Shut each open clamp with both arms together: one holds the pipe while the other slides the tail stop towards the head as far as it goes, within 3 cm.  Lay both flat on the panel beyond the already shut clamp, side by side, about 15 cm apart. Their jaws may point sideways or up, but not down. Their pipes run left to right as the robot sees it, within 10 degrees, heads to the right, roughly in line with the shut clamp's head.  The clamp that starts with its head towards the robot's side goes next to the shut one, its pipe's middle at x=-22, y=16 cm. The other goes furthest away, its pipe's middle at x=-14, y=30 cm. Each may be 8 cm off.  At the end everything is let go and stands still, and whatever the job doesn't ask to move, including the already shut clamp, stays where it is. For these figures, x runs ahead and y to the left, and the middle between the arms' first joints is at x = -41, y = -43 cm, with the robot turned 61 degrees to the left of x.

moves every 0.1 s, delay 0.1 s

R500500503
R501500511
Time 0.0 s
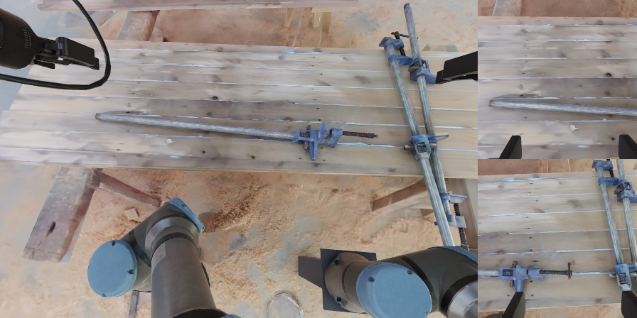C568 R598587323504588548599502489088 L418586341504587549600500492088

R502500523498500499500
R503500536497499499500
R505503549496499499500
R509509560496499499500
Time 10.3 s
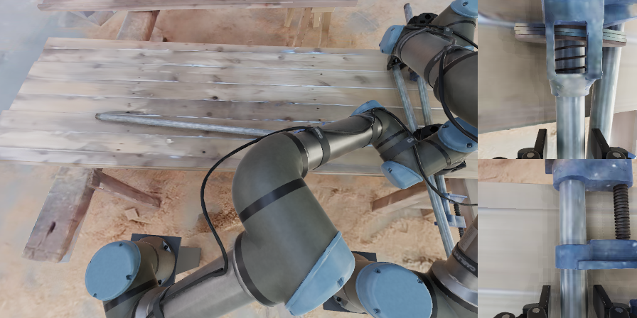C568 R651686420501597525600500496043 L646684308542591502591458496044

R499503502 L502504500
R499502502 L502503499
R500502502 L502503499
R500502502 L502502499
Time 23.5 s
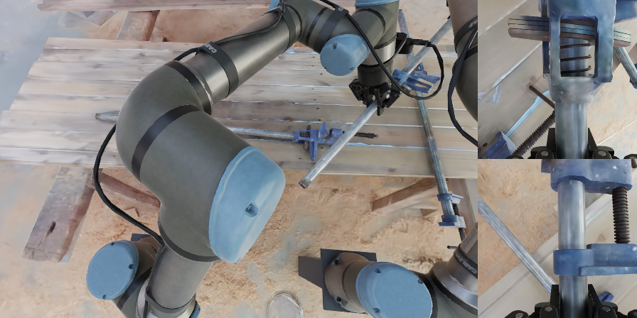C568 R674639426527595518569494428026 L594646345538588472560453435026

R495495500501503502490 L487491510501503501490
R494495502501502502490 L488491510501503500490
R492496502501503501490 L487493510501502500490
R491496503501503501490 L486492510501502500490
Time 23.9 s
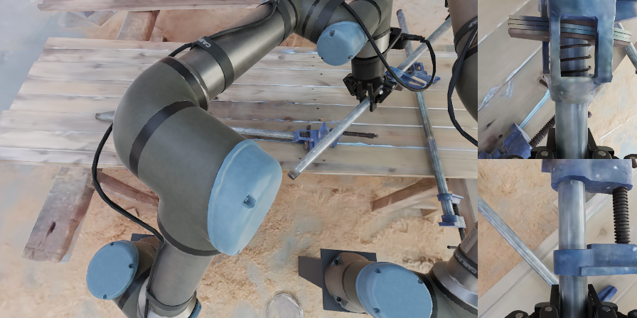C568 R672639426525595517566496425026 L589645349535589471558455432026

R491498502 L486492509501502501490
R492495501501502501490 L486491509501503501490
R492496502501502501490 L486492509501503501490
R492495502501503502490 L487492509
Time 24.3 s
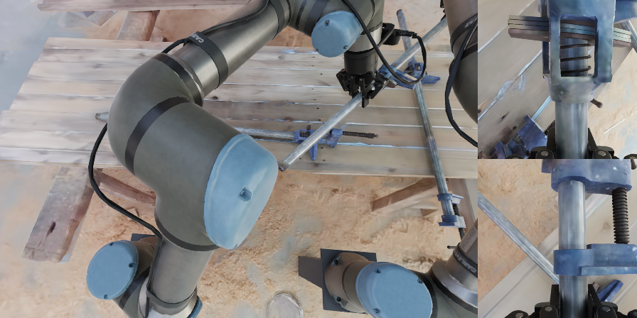C568 R669640426524596516564497423026 L583644352532590470557456430026

R490495503 L487493508501502500490
R489496503501502501490 L487493509
R489497503 L486494509501502500490
R489496503502502501490 L486493509501502500490
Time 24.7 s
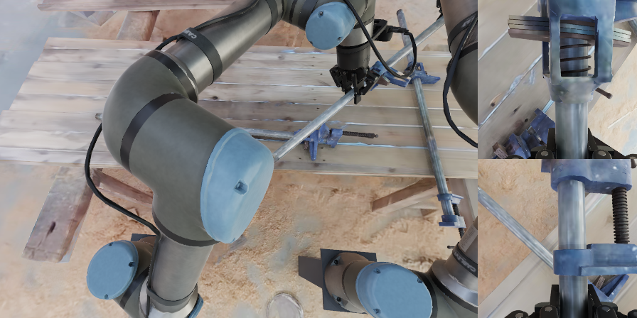C568 R666641426523596516562498421026 L579644354531590469556457429025

R489495503 L486493508
R488495503502502501490 L486493508501502500490
R489494503 L487493508
R489495503501502501490 L486494508501502500490
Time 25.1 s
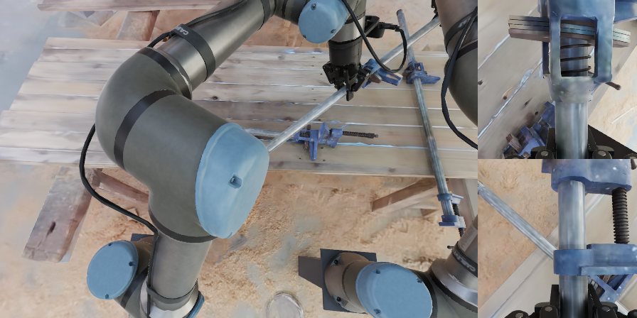C568 R663641427522596516560499420026 L573643357529590468554457428026

R488494504 L486494508
R487495503 L485494508501502500490
R487495504501501500490 L485495508
R488495503 L486495508501502500490
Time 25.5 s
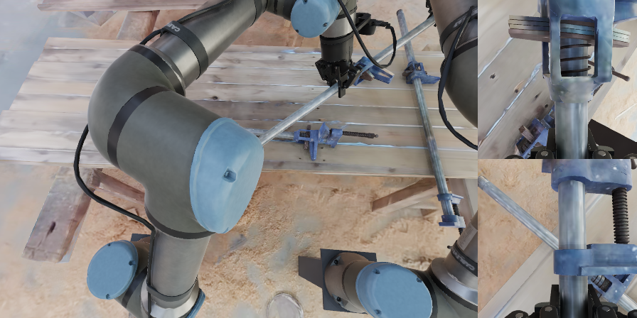C568 R659642428522596515559500419026 L568643360528591468553458426026

R488494504501502500490 L486494508
R488494503 L486494508501502500490
R488494503501502501490 L486494508
R488494503 L486495508501502500490
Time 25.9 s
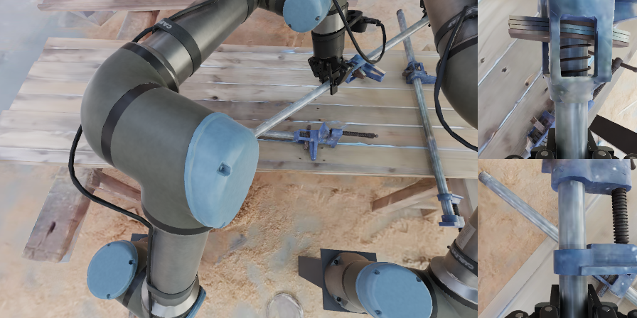C568 R655642429522596515557500418026 L563642362526591468552458425026

R488494503501502500490 L486496508
R487494503 L485496508501502500490
R488494503501502500490 L486495508
R487494503 L485495508501502499490
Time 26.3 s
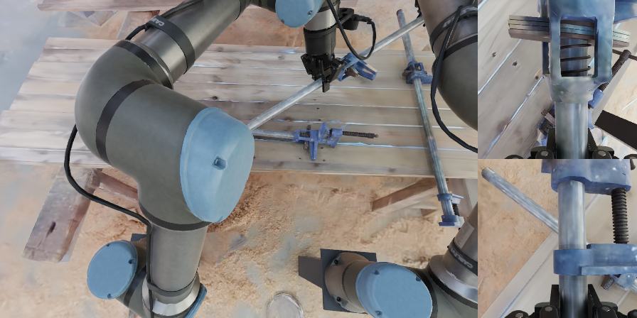C568 R651643429522597514555500417026 L557643365525591467550459424026

R488494503501502500490 L486495507
R488494503 L486496507500502499490
R489494502501502500490 L487496507
R489493502502502500490 L486496508501502499490
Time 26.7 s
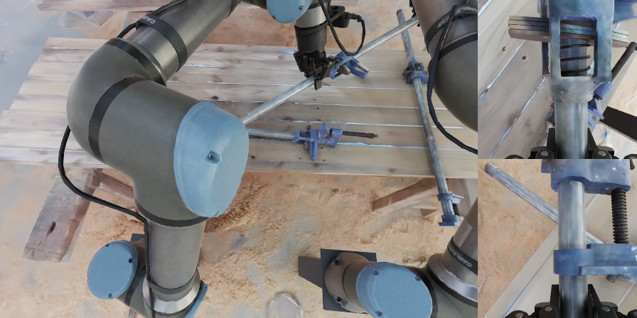C568 R647643430522597514553500416026 L552642367525591467549458423026

R488493502 L485498508501502499490
R488493502501502499490 L485497508
R488493502 L486496508500502499490
R489494502501502499490 L487496507
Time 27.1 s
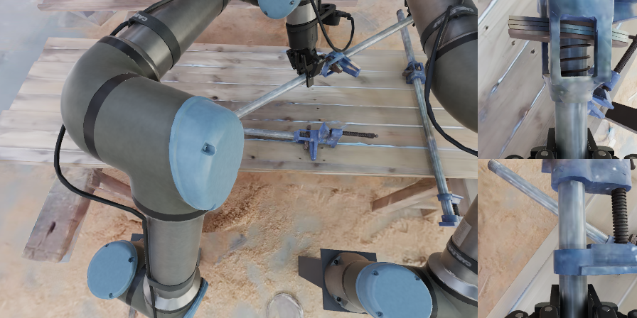C568 R643643430523596513551500414026 L547643370525591466547458422026

R489494502 L486496508501502499490
R489494502501502500490 L486498508501502500490
R488493501501502500490 L485497508501503499490
R488493501501503500490 L486497508
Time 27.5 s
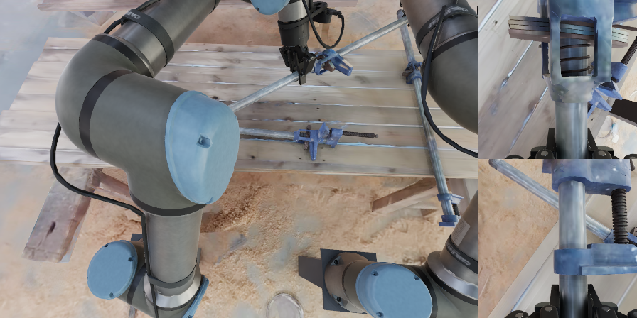C568 R639642430523596513549500413026 L542643373524591466545458421026

R488494502 L486498508500502499490
R489493502501502499490 L486497508500502499490
R489493502 L486498508
R489494501501502499490 L486499508501502499490
